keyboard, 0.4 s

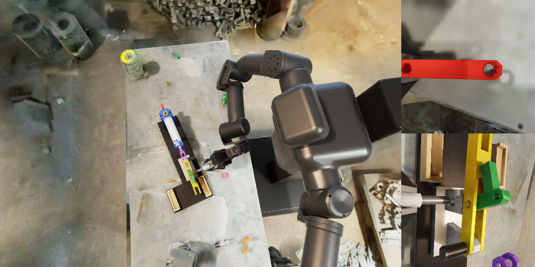R 34 1166 216, -67 70 -24, -42 -8 91, 18. L 56 1203 -289, 0 100 0, 42 0 -91, 18. Camera 1220, 0 95 31, 100 0 0

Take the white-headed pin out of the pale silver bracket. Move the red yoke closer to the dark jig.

R> d1 f1 w1 x18 L> x18
